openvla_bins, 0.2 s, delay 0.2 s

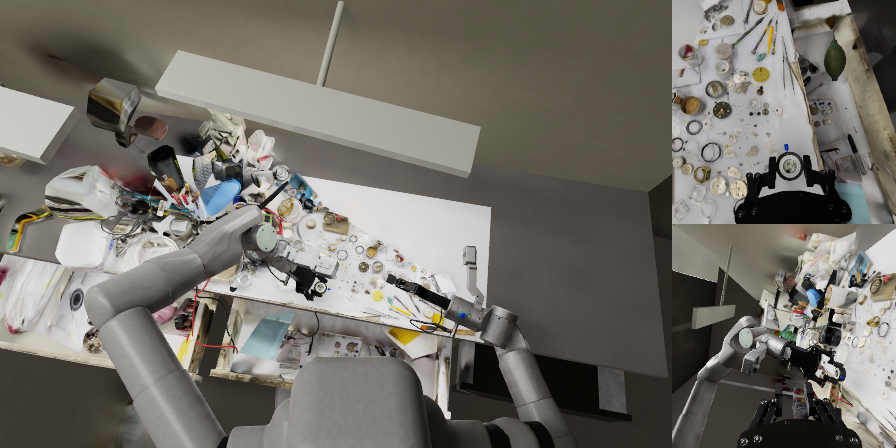R 133 131 1050, -90 -40 16, 9 20 98, 26. L -44 160 1166, 53 51 68, -33 86 -39, 33. Camera 1190, 0 -41 -91

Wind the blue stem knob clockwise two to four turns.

127 128 127 128 127 128 96 128 131 136 128 128 128 81
